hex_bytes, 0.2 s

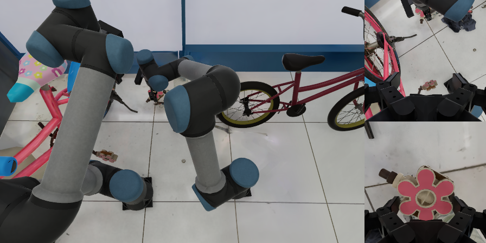R -154 979 681, 9 100 1, 20 -3 98, 83. L -267 584 485, 0 100 1, 83 1 -56, 85. Camera 1054, -2 89 46, 100 2 0

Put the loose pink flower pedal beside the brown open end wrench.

86D85681F8047FA80F7AB800800800800800800000
